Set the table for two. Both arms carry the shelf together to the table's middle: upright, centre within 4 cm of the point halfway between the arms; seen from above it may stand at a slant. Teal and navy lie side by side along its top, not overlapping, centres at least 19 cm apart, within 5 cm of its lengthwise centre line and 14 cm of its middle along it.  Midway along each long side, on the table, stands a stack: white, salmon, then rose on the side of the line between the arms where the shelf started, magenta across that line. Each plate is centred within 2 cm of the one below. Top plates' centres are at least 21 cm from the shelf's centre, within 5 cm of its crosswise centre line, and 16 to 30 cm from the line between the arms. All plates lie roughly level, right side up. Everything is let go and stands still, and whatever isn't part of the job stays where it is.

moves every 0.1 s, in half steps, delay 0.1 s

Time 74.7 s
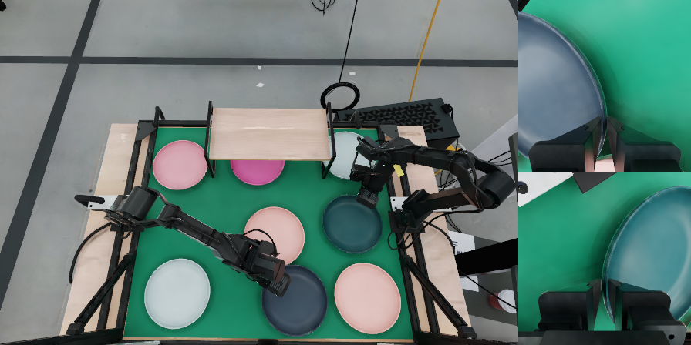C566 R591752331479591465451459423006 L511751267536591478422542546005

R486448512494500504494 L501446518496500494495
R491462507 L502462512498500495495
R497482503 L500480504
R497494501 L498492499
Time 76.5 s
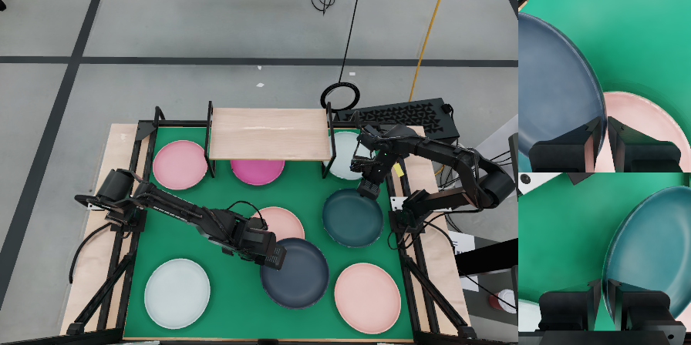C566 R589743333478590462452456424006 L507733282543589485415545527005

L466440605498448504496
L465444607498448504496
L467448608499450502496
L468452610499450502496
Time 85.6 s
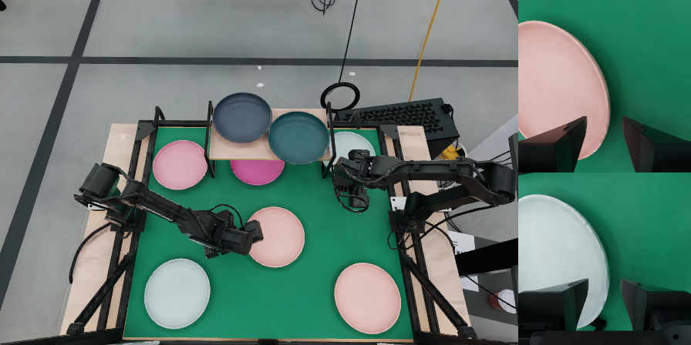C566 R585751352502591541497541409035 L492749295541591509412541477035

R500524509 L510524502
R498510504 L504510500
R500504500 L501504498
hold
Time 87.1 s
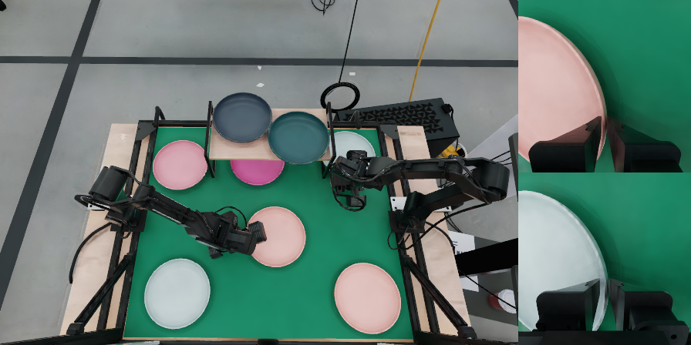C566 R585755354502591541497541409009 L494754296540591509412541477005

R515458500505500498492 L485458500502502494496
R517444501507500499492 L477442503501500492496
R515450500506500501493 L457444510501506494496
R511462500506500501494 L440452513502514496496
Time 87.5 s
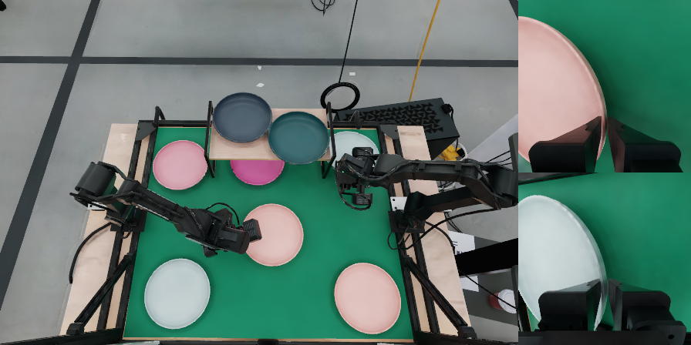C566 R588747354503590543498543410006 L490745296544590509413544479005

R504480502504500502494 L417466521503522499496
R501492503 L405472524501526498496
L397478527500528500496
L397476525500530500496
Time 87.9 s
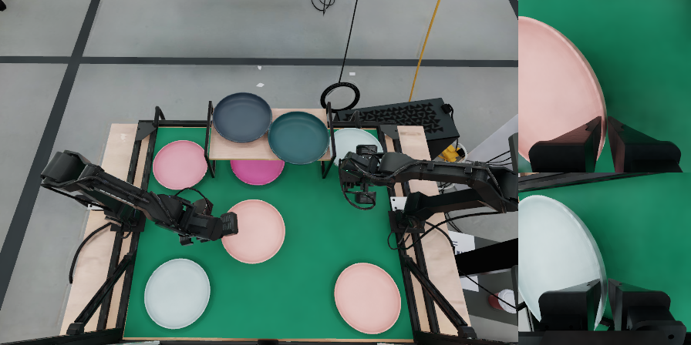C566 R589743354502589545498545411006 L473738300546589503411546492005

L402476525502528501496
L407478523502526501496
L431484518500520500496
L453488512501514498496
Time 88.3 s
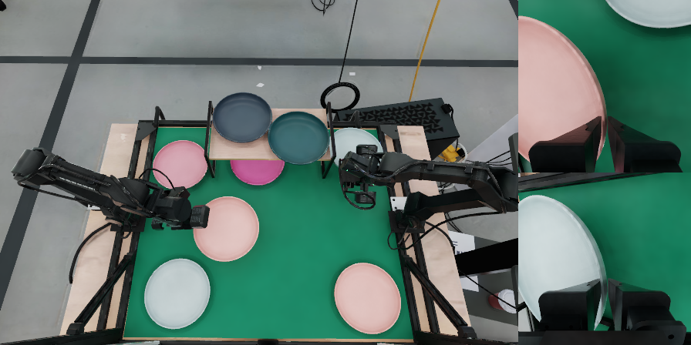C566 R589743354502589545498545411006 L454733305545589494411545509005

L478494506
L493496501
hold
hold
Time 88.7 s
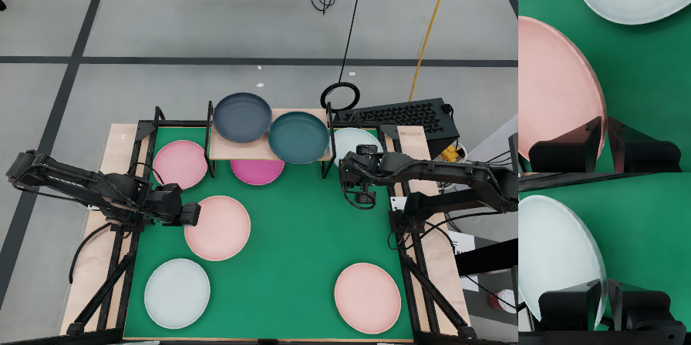C566 R589743354502589545498545411006 L450732306545589493412546513005

R505496483500498500494
R511490465500494500494
R524480434501488498494
R529472412500484500494
R534468401500480500494
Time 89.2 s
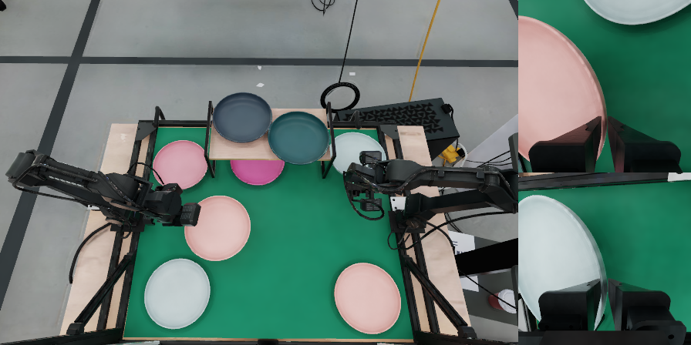C566 R591740345499589546504546411006 L450732306545589493412546513005

R534468401502482501494
R518474399502472501494
R502482399502462501494
R480492391502444501494
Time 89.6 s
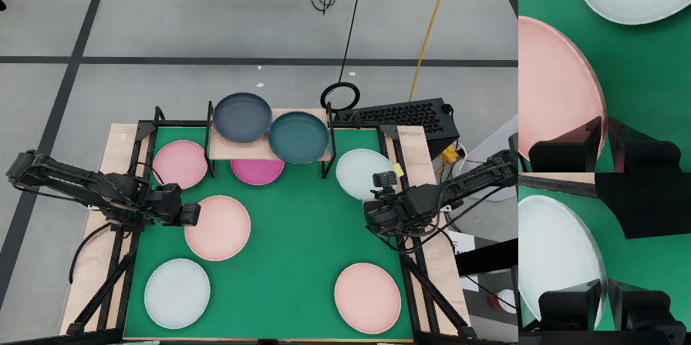C566 R596734324491588546519547414006 L450732306545589493412546513005

R465500385502434501494
R452504384502428501494
R447504386502426501494
R429506402501426503494
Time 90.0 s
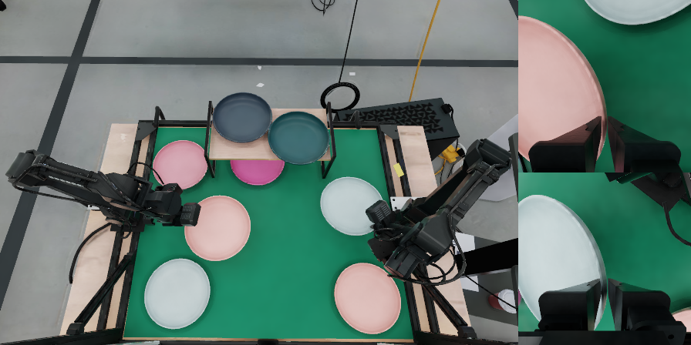C566 R588734302471588538555548432006 L450732306545589493412546513005

R412508416499426502494
R393510434501428503494
R385512444501428503494
R381512448501428503494
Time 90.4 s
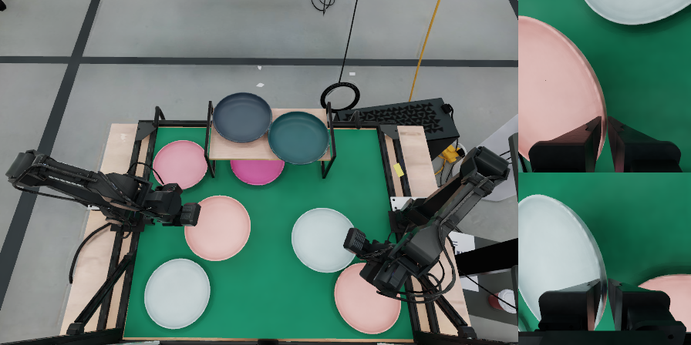C566 R570737286456588519581548467006 L450732306545589493412546513005

R381512447501426503494
R387516453501426503494
R393522460501424503494
R412536473499432502494
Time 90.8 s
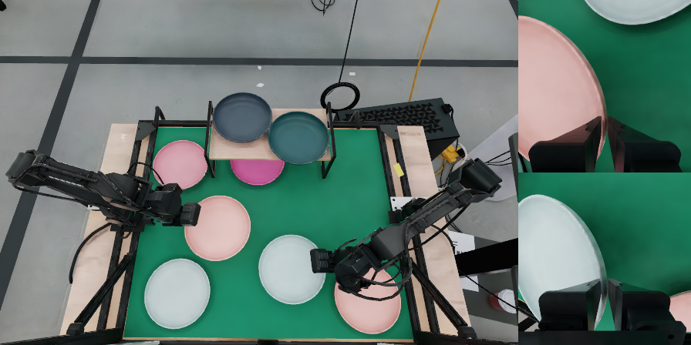C566 R547741277452588495587548511006 L450732306545589493412546513005

R425544481499440502494
R456550490500464500494
R476548494499480502494
R493536497500494500494
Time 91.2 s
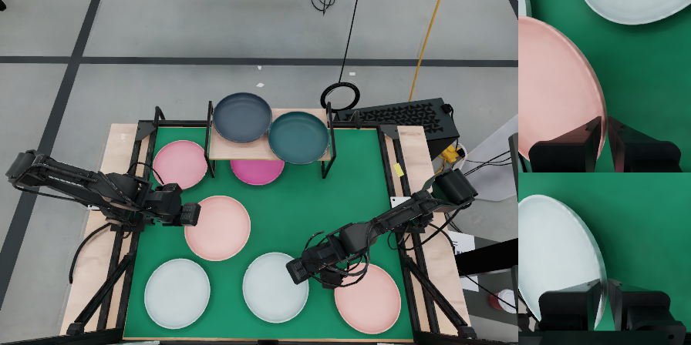C566 R534750274457588478578548540006 L450732306545589493412546513005

R498522499
R502510501
R504508502
R504506500
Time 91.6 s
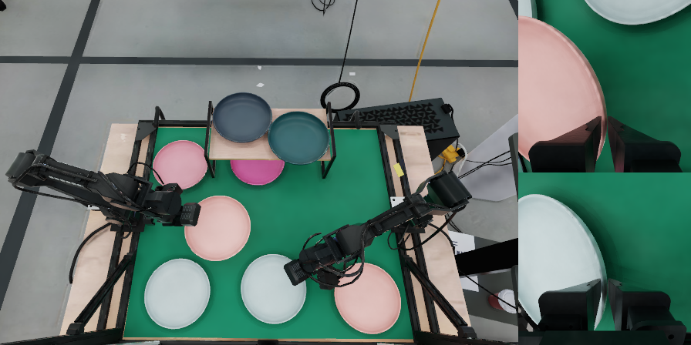C566 R533753273456587477577550541006 L450732306545589493412546513005

R504504500
R504504502
R502506501
R504506502
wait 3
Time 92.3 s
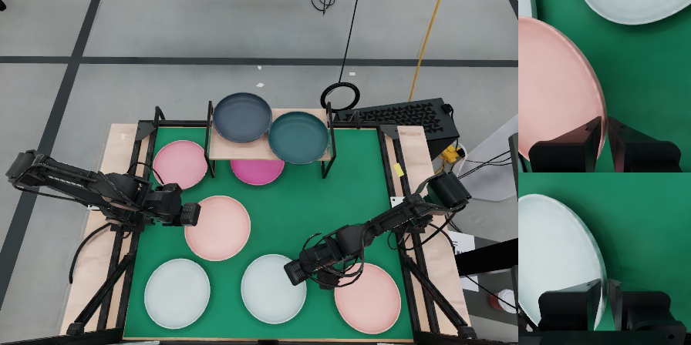C566 R533754273456587477577549541007 L450732306545589493412546513005

hold
R502498501500500500530 L513498490
R504494502500500500530 L525496478499502502496
R513472510500500500523 L552492455499504502496
R518448519497500501505 L570490439499506502496
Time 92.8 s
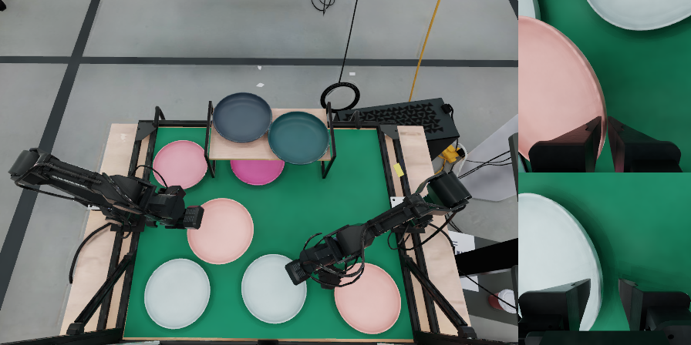C566 R535754274458588478578547541032 L454731303544589492412545514005

R530432546498502495500 L582494426500508500496
R540426569498504488500 L585500425500506500496
R542420594498506484500 L585510424499506502496
R543424608497508481500 L585512424499506502496
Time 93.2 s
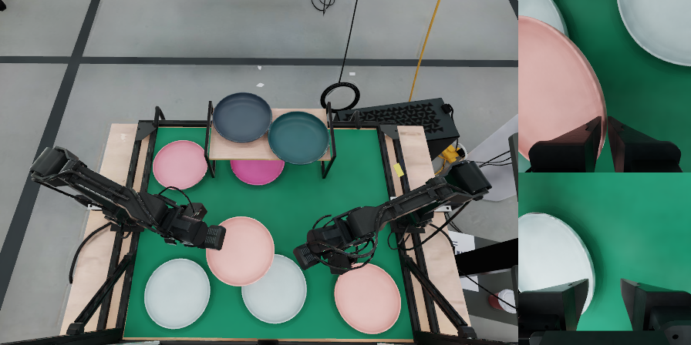C566 R542741285464591478582542539035 L470731289543590490412544518005

R541426616497512486500 L585520425501508503496
R542428619498514488500 L583526425502508501496
R541434622504518500500 L573538436500506500496
R541438622509520508500 L565546445500504500496
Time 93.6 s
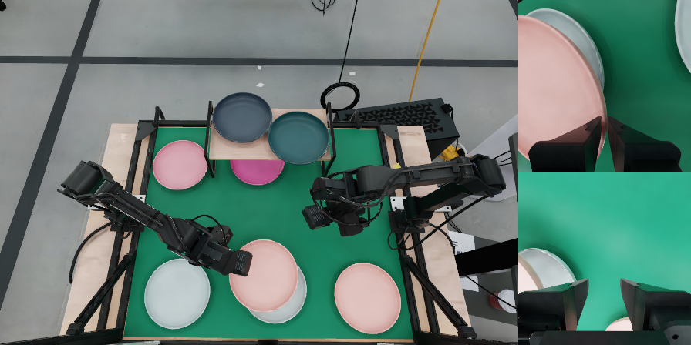C566 R551727308472594479589534531035 L486736274542590488413543523005

R540442624510522513500 L541546465
R537442625510522513500 L521544481
R533446630507518509500 L509530493
R532452632503514503500 L503520497
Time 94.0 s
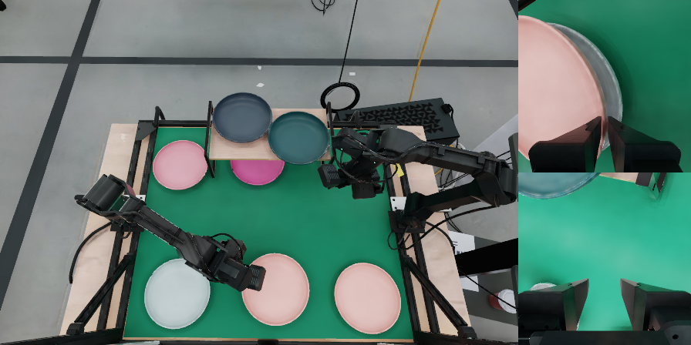C566 R559716334464592489591538519035 L494745267541590488413543524005

R529460635500514500500 L502508501
R523468634499512497500
R511480640500514496500
R503488643503518493500
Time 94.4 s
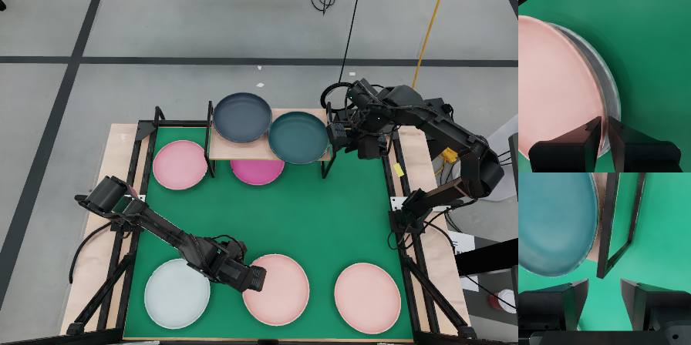C566 R565709361464593492592537510035 L494747267541590488413543524005

R500496637506518492500
R497498632506516492500
R497498599505512493500
R497498566502508494500
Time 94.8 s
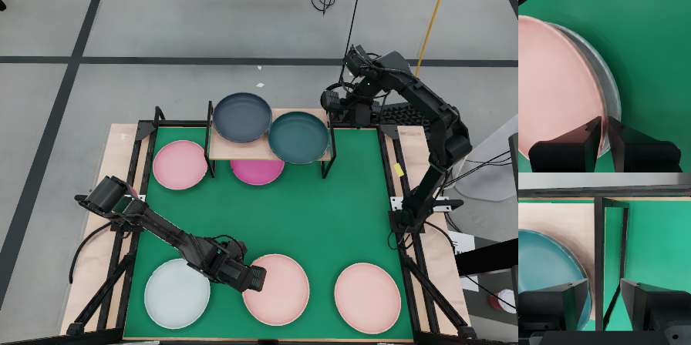C566 R565710387469595497595531500035 L494747267541590488413543524005

R499498532
R499494513
R499496502
R497496501
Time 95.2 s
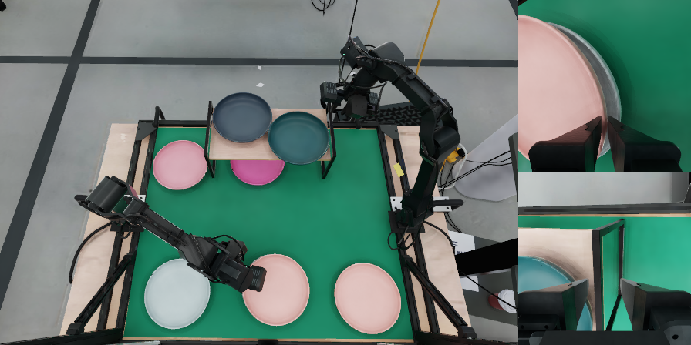C566 R565710393471596498596529498035 L494747267541590488413543524005

R499496502
R500494504
R499496502
hold
hold
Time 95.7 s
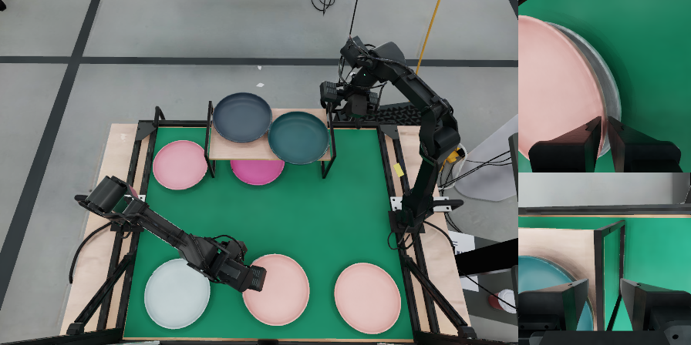C566 R565709393471596498596529498035 L494747267541590488413543524005

hold
hold
L497494501500502500532
L496494500499502502532
L485474509499500502524
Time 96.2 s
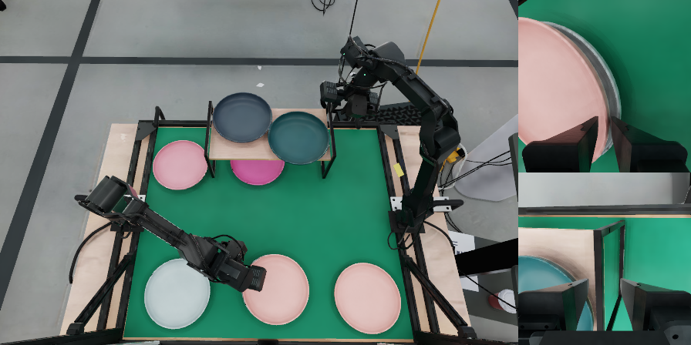C566 R565709393471596498596529498035 L494746267541590488413543524021

L479454513500500500505
L469438541500498500500
L461434566501494503500
L455438598502492505500
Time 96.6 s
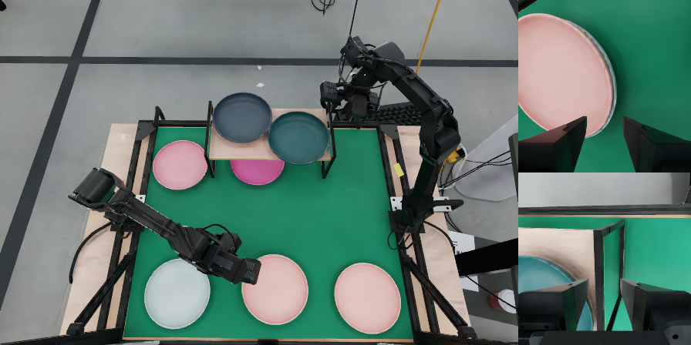C566 R565709393471596498596529498035 L489737273541590488412543523036

L455444614502490505500
L455450624506490502500
L453452624506490502500
L451456623504492502500
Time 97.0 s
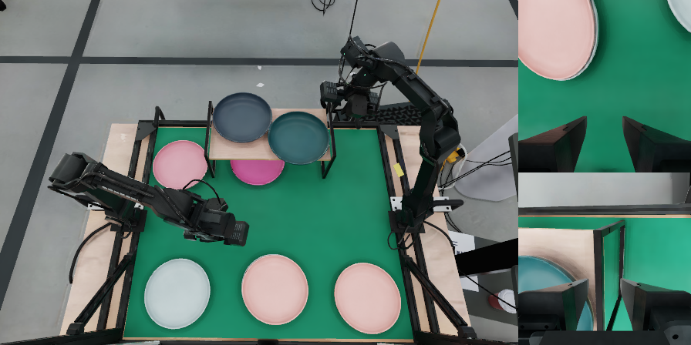C566 R565709393471596498596529498035 L481725296540592493410540517036

L453454624504490502500
L455456624503490503500
L455458624503490508500
L454460626500492509500
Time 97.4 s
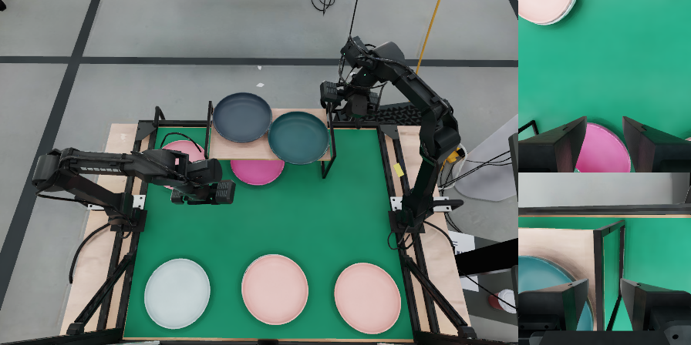C566 R565709393471596498596529498035 L472715321538592498408538512036

L454460626500492509500
L458466628500490509500
L462470628500492509500
L472486625498492506500
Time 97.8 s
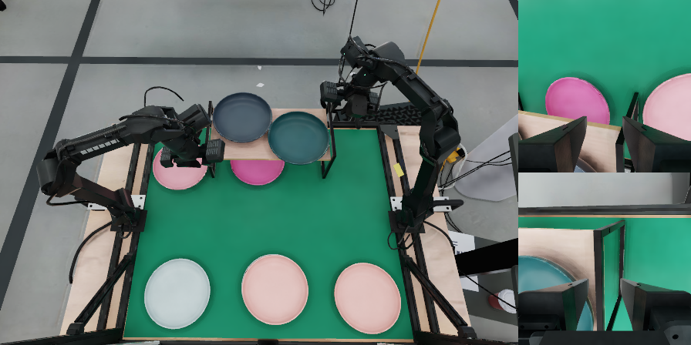C566 R565709393471596498596529498035 L463708347533595500406532506036

L478496621497492501500
L487504590498494499500
L493504560
L499504528
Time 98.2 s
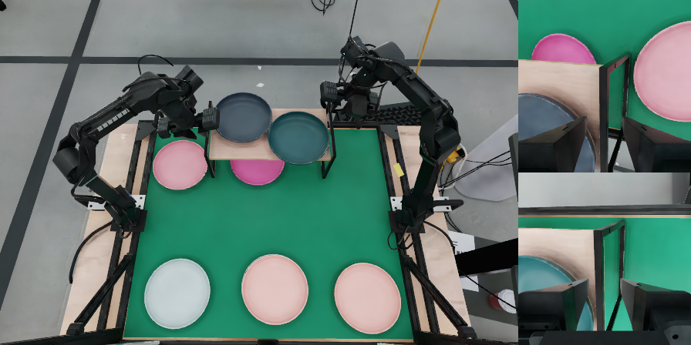C566 R565709393471596498596529498035 L459707368531595501405531500036

L499502508
hold
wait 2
R496512500 L504514500
R489526500 L509526500
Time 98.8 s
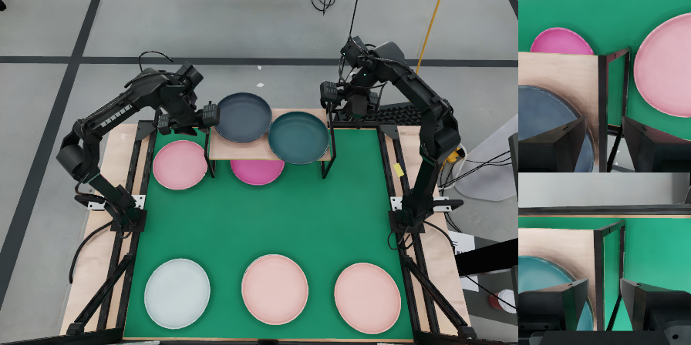C566 R565710393471596498596529498035 L459708371531595500405531500036

R484540497502500501500 L515542500
R481550498 L517550501
R484538497 L513540501
R491522500 L508526501
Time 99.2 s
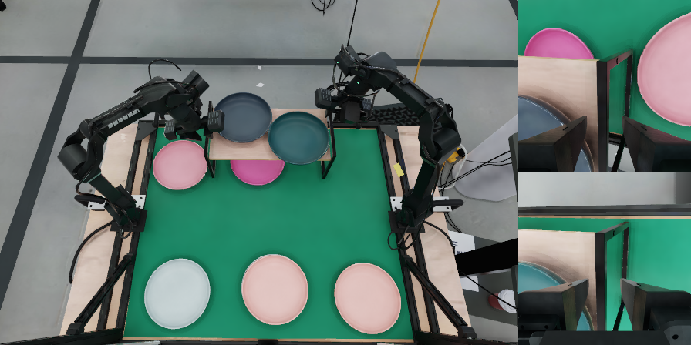C566 R562717393470595499595530499035 L462716371532595500405532501036

R497510501 L504510500
L502504501
hold
hold
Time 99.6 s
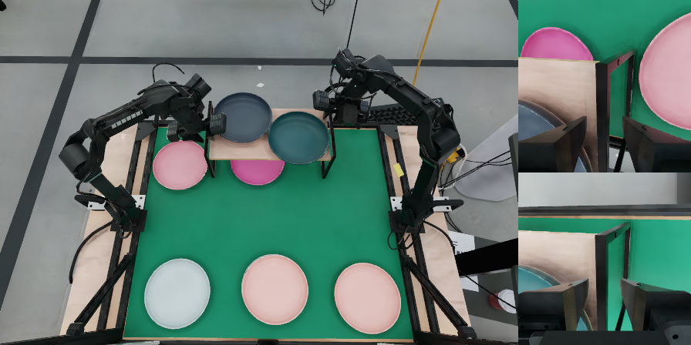C566 R561719393470595499595530499035 L462718371532595500405532501036

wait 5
R500500500499500502465 L501498498498498499464
R501500498500498500465 L500500500498498499464
R500500500500500500478 L500500500500500500478
R504494502502500501490 L498500499500500500489
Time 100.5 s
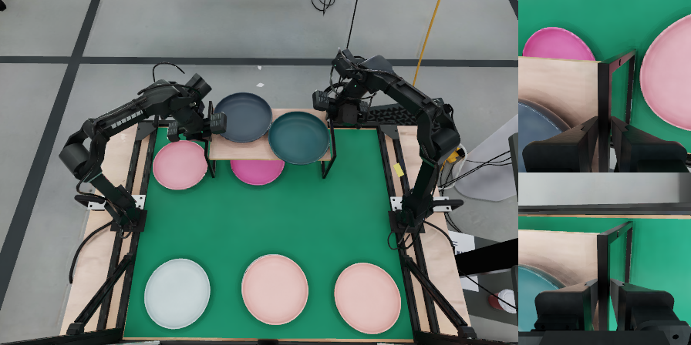C566 R560719393469595499595531499011 L463718371532595500405532500012

R506500501500500500489 L496500500500500500489
R504500500500500500489 L498502499500500500489
R506494502 L496496498
R504490502 L496490498
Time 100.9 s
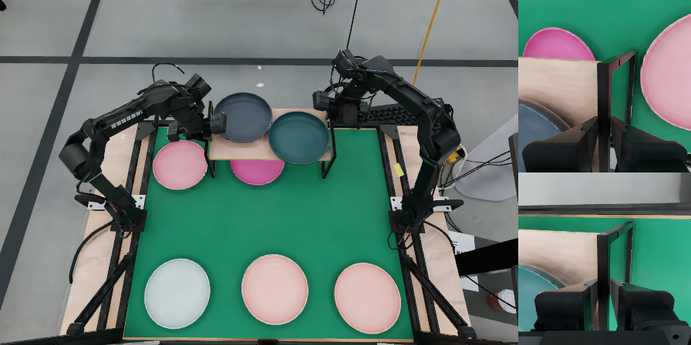C566 R560719393469595499595531499011 L463718371532595500405532501012

R504476502 L497478501
R504470502 L497470501
R504472502 L497474501
R504480502 L497480501
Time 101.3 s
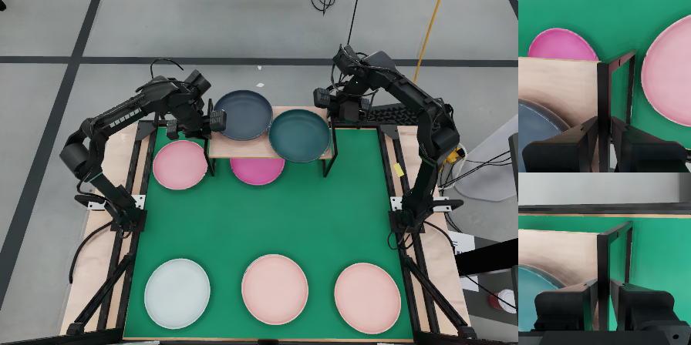C566 R561716392469595498595531499011 L463714371532595500405532501012

R504488502 L497490501
R501492503 L497494501
hold
R504496502
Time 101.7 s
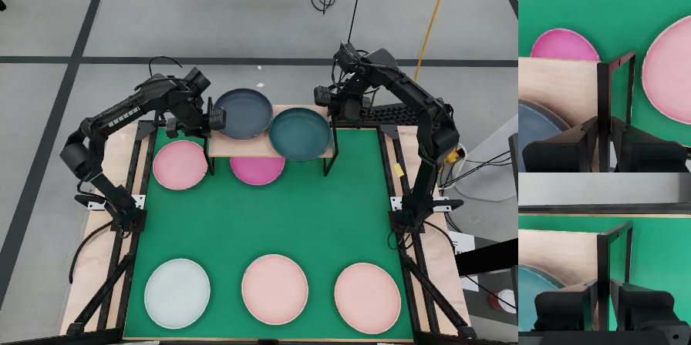C566 R561714392469595498595531499011 L463712371532595500405532501012

R504496502
hold
R504496502
hold
R504498502
R502498501
R501496503
hold
R504496502
hold
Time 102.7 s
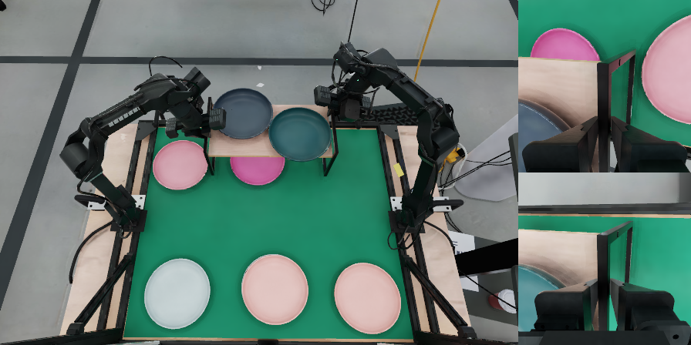C566 R561714393469595498595531499011 L463712371532595500405532501012

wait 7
R502498490 L500496491
R502496479 L501496478
R504494456 L501494457
R507494440 L502492440
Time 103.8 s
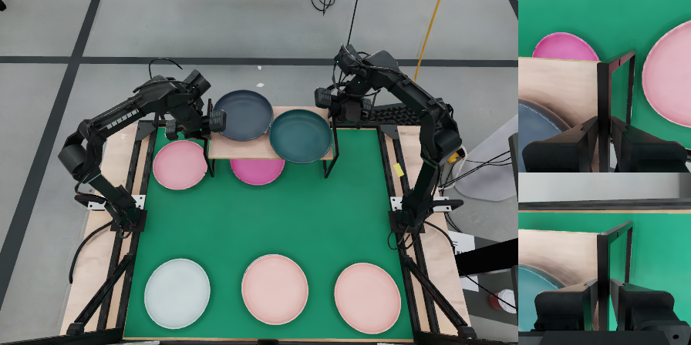C566 R561713389469595498595531499011 L463712368532595500405532501012

R508494421 L504492421
R508494410 L506494411
R508494405 L506496407
R508496405500502500490 L506498407498500499490
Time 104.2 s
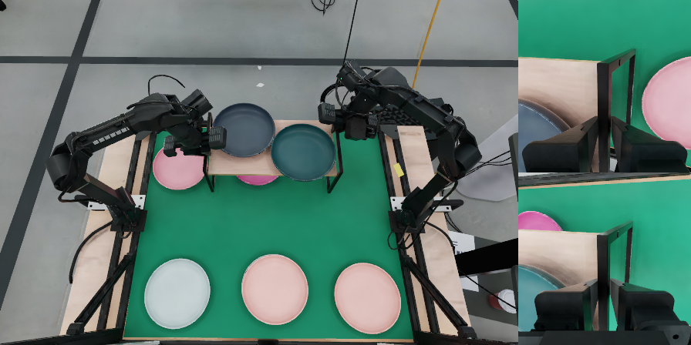C566 R562712373469595499595531499011 L464710351532595500405532501012

R508500405 L506498407
R508502405 L506498407
R509502408 L506500407
R511504409 L507502409498500499490
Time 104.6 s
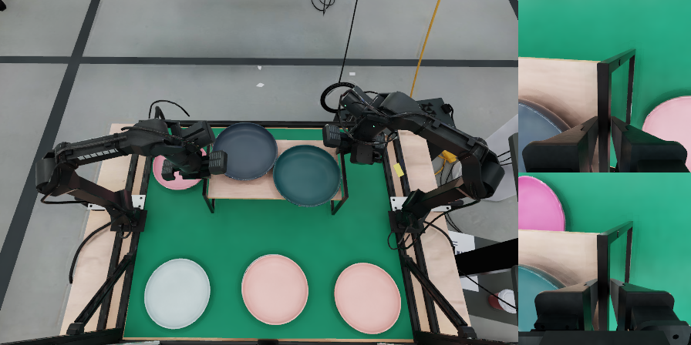C566 R564711354469595499595531498011 L466710332532595500405532501012

R508510416498502499490 L505510417
R507516423 L502514425
R505522439 L503522438
R504526451 L504526450
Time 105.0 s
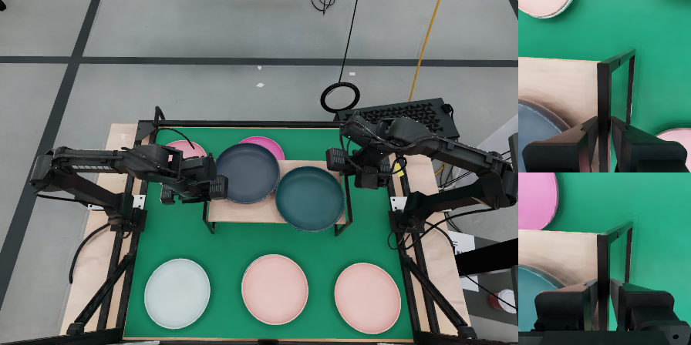C566 R565713337469595499595531498011 L467712316532595499405532502012

R503526468 L501526468
R503522477 L501522478
R502516490 L500516489
R502510496 L500510496
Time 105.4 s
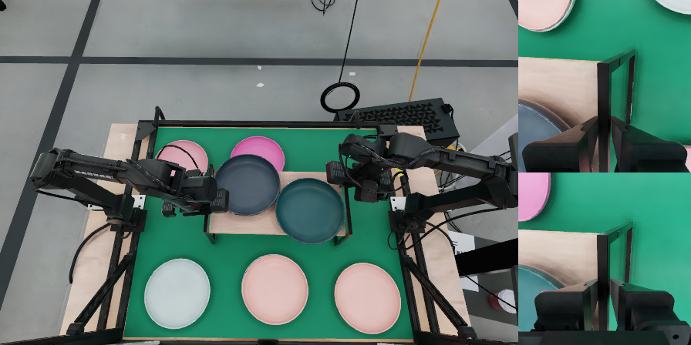C566 R565718331469595499595531498011 L467716310532595499405532502012

R501506498 L499506497
hold
hold
hold
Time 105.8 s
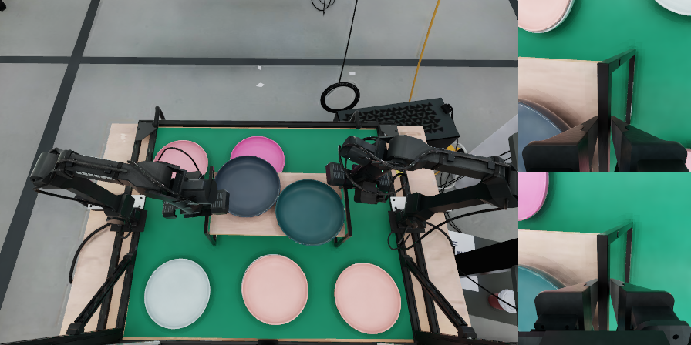C566 R565719331469595499595531498011 L467717310532595499405532502012

hold
R500498500500500500525 L498500499499500502525
R502500501501500498525 L500500500499500502525
R500500500500500500520 L500498500498500499520
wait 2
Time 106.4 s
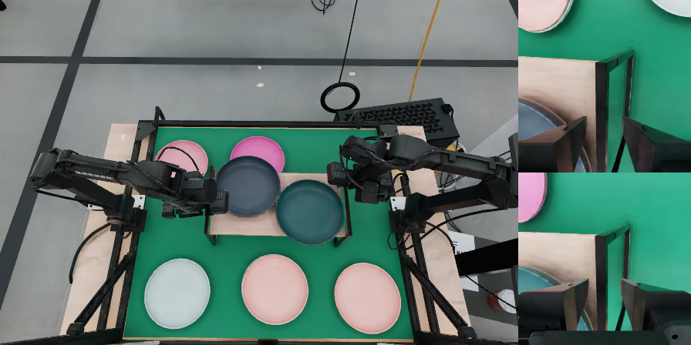C566 R566719331470595500595530497034 L467717310532595499405532501035

hold
hold
R504490500 L496488500
R506480501 L492476499
R510458513 L472460488500512500500
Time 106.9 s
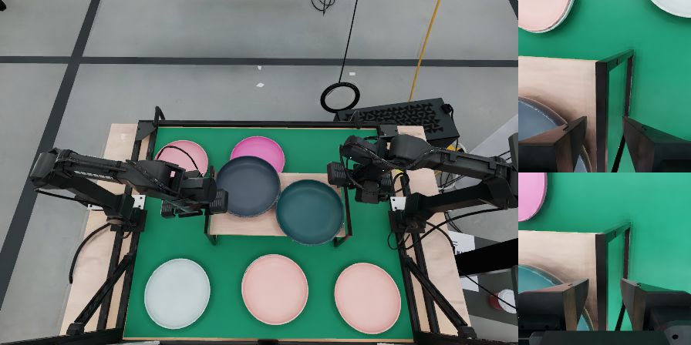C566 R566718331470595500595530497034 L466716310532595499405532501036

R509442526502498501500 L457450479499522497500
R495442557 L435474459498542495500
R481454583503496503500 L420502444498558495500
R460478598500494500500 L417544436497570497500
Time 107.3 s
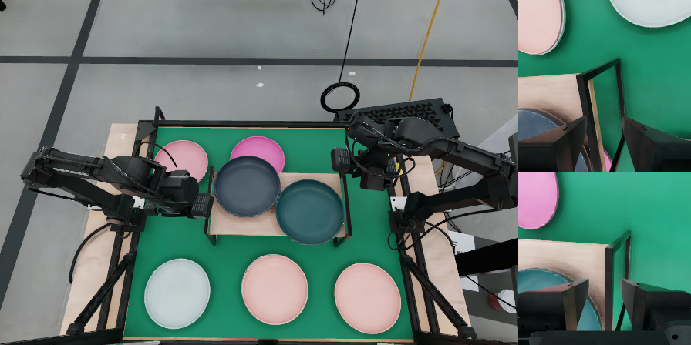C566 R567707339469595500595531498034 L456709304533594491408534520036

R443498602495492496500 L421568435494574498500
R430524596493490495500 L431588438494576498500
R427538593494490498500 L438596441495574496500
R426560579498492504500 L449602452496570494500
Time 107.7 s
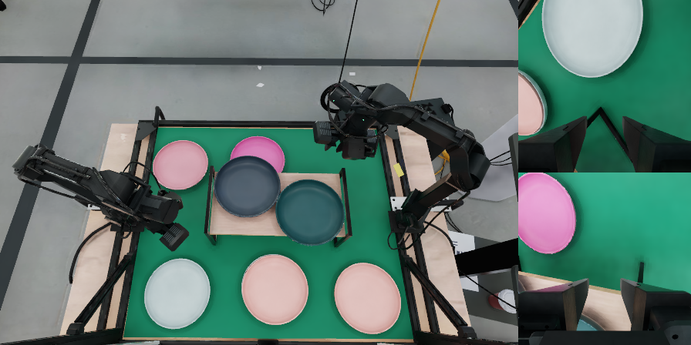C566 R555709359472596495596529502034 L441723291525593473430537562036

R428574571503496508500 L453604458499568493500
R429590548504496511500 L467580470499550493500
R430598531502496512500 L477554482499534493500
R434602517500496511500 L491524492499514497500
